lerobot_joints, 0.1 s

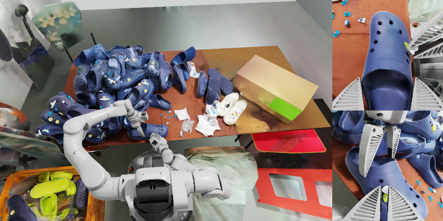R joints -76 -34 -47 -145 12 -66 -25, 437 24 82, 77 33 -55, 58 -72 39, 14. L joints -20 44 107 -101 -37 45 -50, 499 95 73, -1 -25 -97, -100 1 1, 109. Camera -146 -40 1298, 55 -4 -84, -7 -100 -1
{"right_j1.pos": -75.6, "right_j2.pos": -34.3, "right_j3.pos": -47.0, "right_j4.pos": -145.2, "right_j5.pos": 12.1, "right_j6.pos": -65.7, "right_j7.pos": -24.8, "right_grip.pos": 12, "left_j1.pos": -20.3, "left_j2.pos": 44.4, "left_j3.pos": 106.8, "left_j4.pos": -100.5, "left_j5.pos": -37.3, "left_j6.pos": 44.5, "left_j7.pos": -49.6, "left_grip.pos": 91}

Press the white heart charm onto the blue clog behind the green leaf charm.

{"right_j1.pos": -75.5, "right_j2.pos": -34.4, "right_j3.pos": -47.1, "right_j4.pos": -144.8, "right_j5.pos": 12.1, "right_j6.pos": -65.4, "right_j7.pos": -24.6, "right_grip.pos": 0, "left_j1.pos": -20.3, "left_j2.pos": 44.4, "left_j3.pos": 106.8, "left_j4.pos": -100.5, "left_j5.pos": -37.3, "left_j6.pos": 44.5, "left_j7.pos": -49.6, "left_grip.pos": 85}
